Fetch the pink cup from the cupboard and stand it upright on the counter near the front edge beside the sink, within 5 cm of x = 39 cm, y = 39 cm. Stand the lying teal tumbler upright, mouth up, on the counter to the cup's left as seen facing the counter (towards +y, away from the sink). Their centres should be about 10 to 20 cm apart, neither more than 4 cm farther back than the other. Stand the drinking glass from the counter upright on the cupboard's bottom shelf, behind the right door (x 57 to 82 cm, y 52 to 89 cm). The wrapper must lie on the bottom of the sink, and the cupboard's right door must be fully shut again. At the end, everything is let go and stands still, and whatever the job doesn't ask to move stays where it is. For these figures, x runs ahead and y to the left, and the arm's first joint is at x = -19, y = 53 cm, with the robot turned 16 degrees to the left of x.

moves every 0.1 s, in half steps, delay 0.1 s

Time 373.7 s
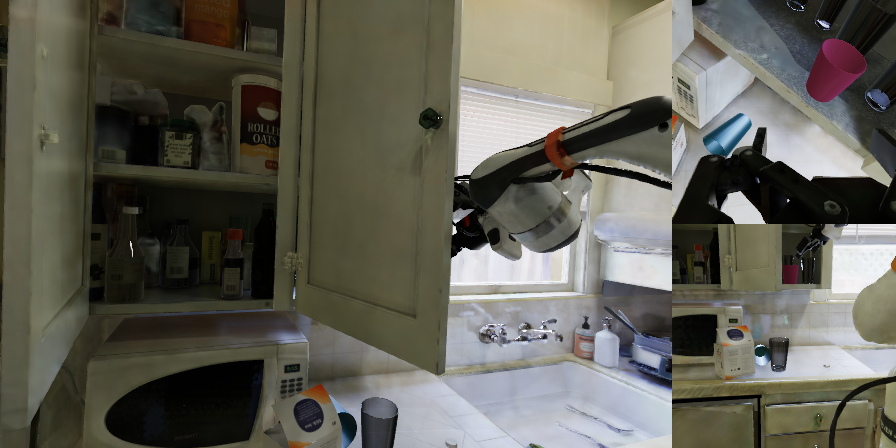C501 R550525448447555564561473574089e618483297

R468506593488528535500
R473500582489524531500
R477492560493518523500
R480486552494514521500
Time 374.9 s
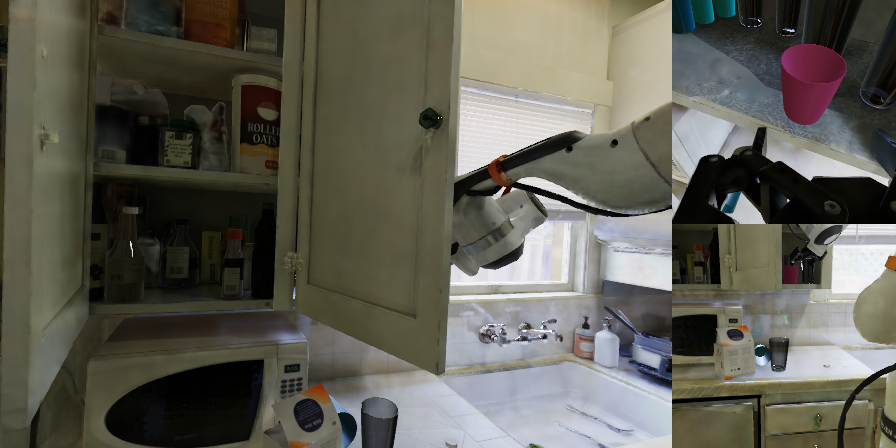C501 R545532466449549571579495561089e611483316

R489480523499506512500
R492480519499504510500
R492478515499504508500
R495478513499504508500
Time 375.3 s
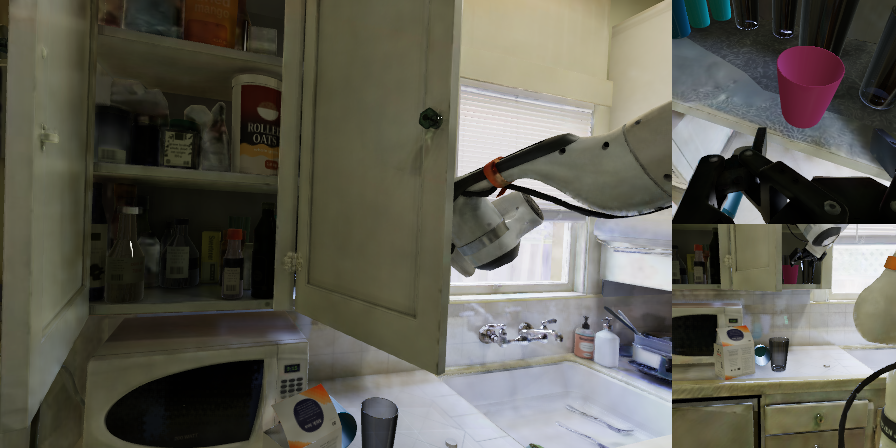C501 R544533468449549571580496560089e610484318

R495478513499504508500
R497482512499504508500
R497490510
R499496506
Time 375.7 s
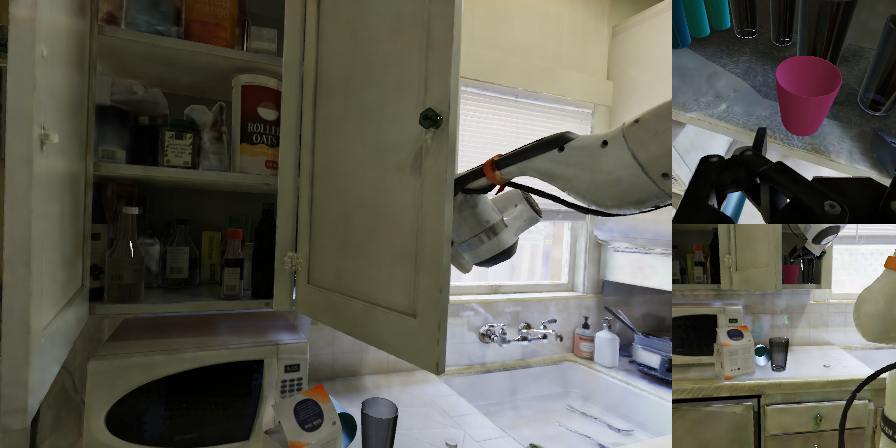C501 R544530469449547572581499559089e610484319

hold
hold
hold
hold
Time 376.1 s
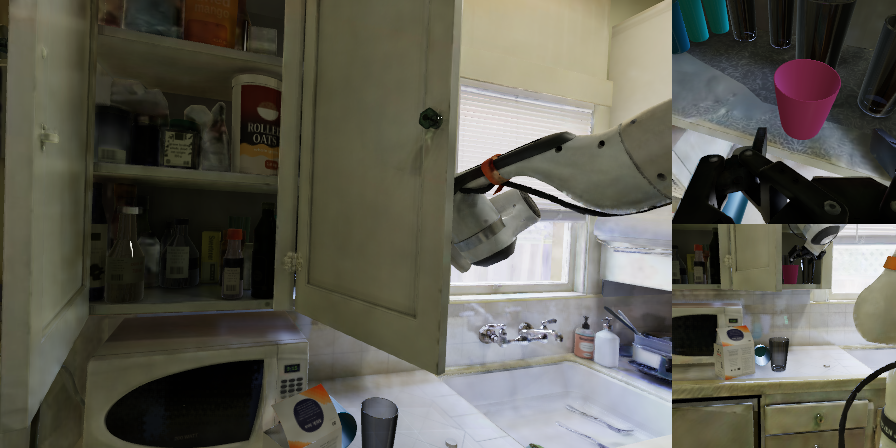C501 R543530470449547572581500558089e610484319

hold
R486510519500498498500
R470522537500496498500
R456534556
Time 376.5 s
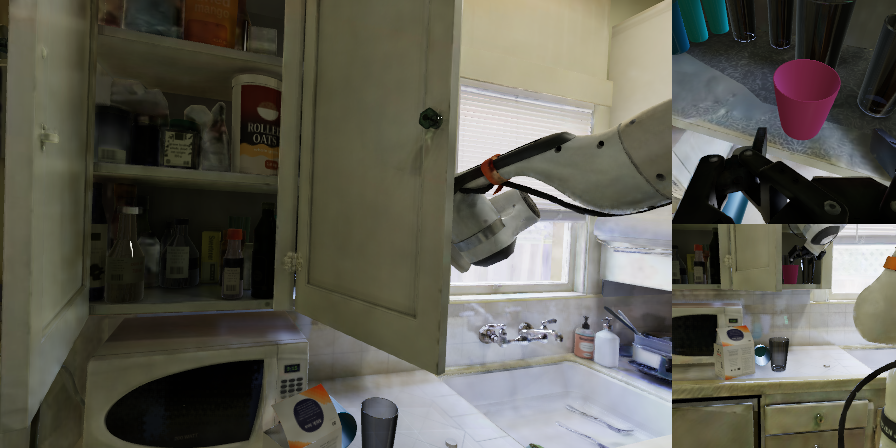C501 R543530471449547572581500558089e609484321

R450542569
R461534558
R466530557
R468522549
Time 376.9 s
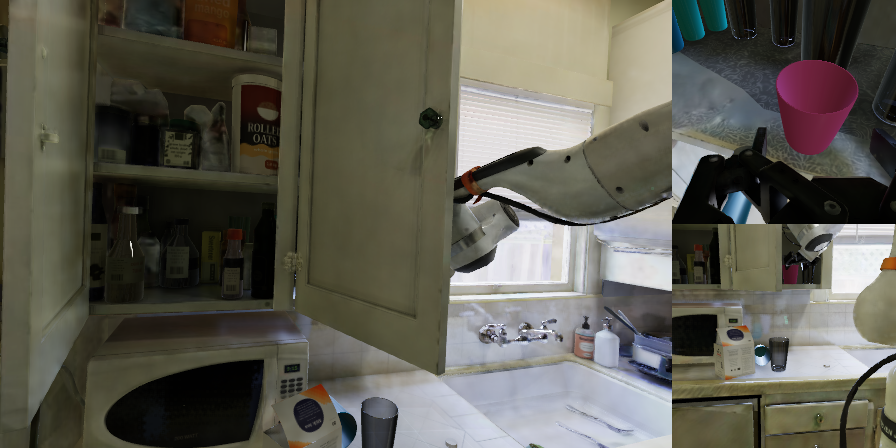C501 R537536478448548571581502558089e606487329

R469518545504496498500
R474512535504496498500
R476512532504496496500
R481508526504496496500
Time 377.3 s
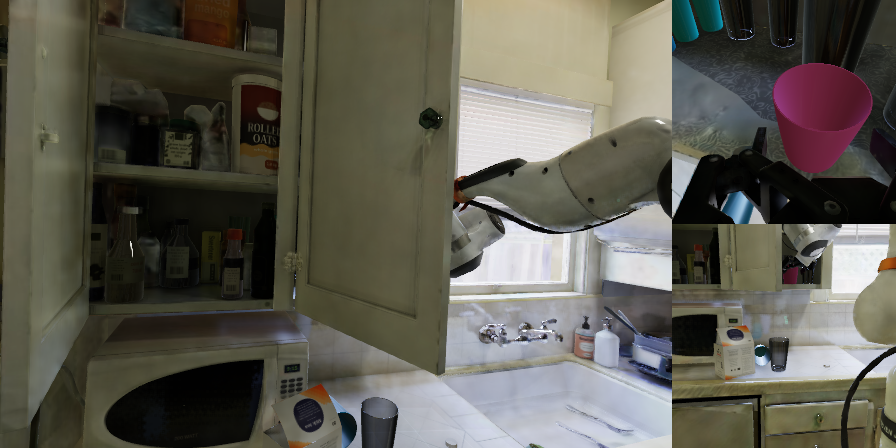C501 R533539483448548571581503558089e603490335

R483508522505496494500
R484506520505496494500
R484508518505496494500
R484508518505496494500
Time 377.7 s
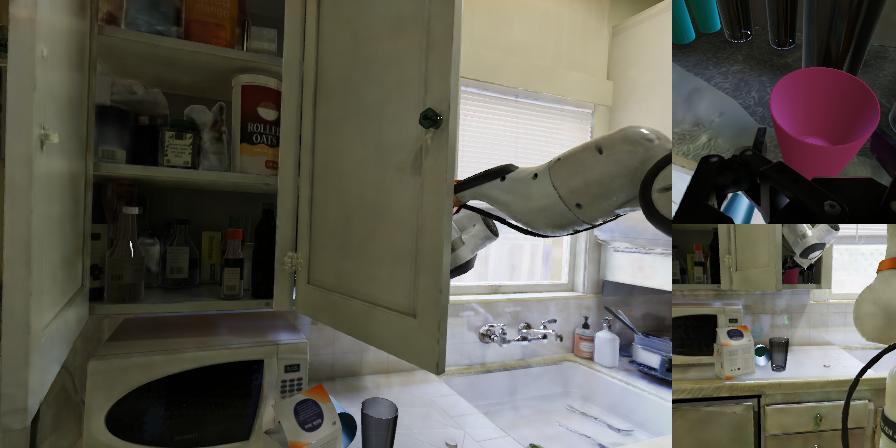C501 R531541486447547570581503558089e602491339

R484508516505496494500
R487506513505496492500
R491502509505496492500
R493500505505496492500
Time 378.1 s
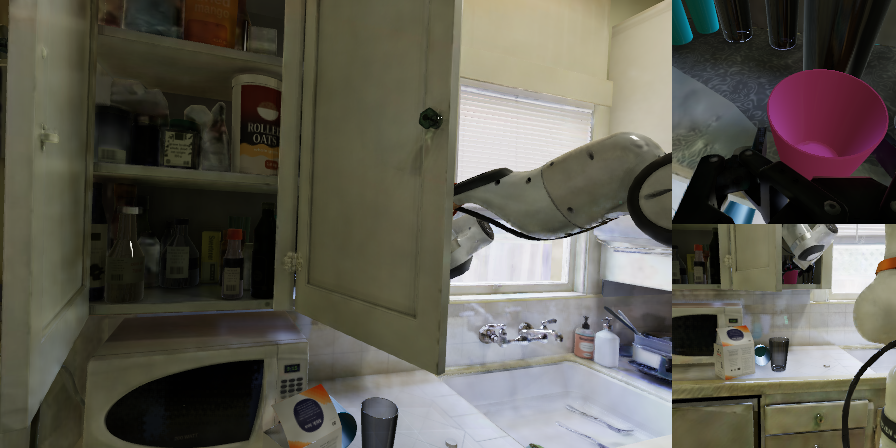C501 R530542488447547570581504559089e601493341

R494498501505496492500
R494498501505496492500
R494500501505496492500
R496500500505498494500
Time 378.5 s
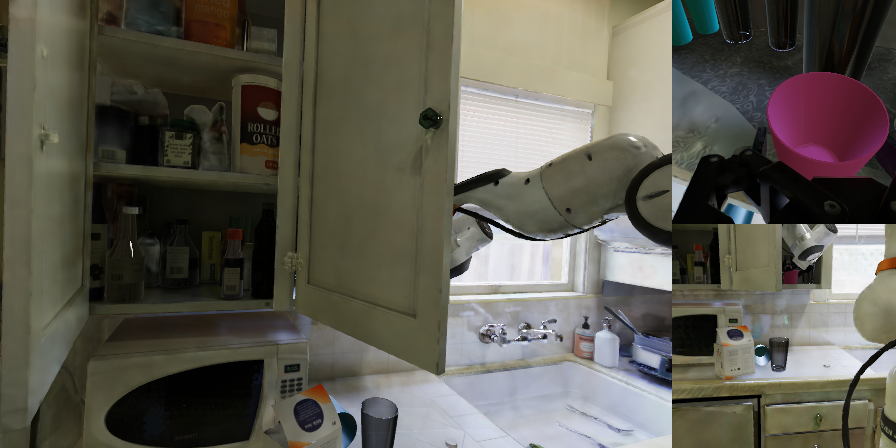C501 R530542489447547571581503559089e601493341

R498502500502498496500
hold
hold
hold
